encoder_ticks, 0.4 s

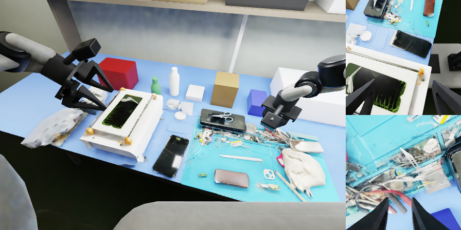R joints -78 56 -90 -82 -15 -26 -54, 463 -284 58, 0 0 -100, 69 72 0, 28. L joints -76 88 -76 -106 45 -8 -71, 402 232 233, 1 -70 -71, -100 0 -1, 69. Torso joints 559. Base. Camera 65 60 511, 70 0 -71, 0 -100 0
1164,2687,1022,1115,1878,1756,1430,28,1179,3045,1182,845,2562,1957,1242,69,559,0,0,2048

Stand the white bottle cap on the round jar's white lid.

1180,2688,1006,1103,1859,1775,1445,28,1179,3045,1182,845,2562,1957,1242,70,559,0,0,2048
